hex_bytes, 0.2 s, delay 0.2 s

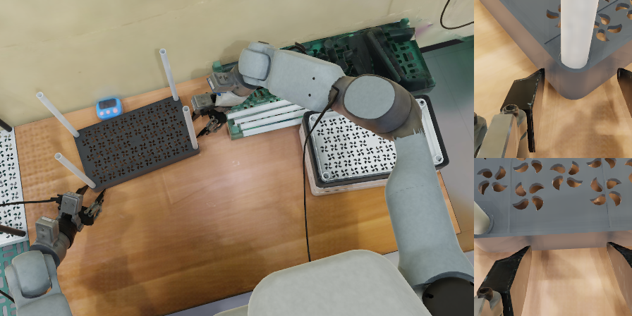R -113 1187 470, -56 80 -22, -38 0 93, 49. L -375 1192 297, 22 59 78, 96 0 -27, 46. Camera 1208, 0 95 31, 100 0 0

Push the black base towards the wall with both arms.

80D7FB7FB80080080084780E8077FB800800800740
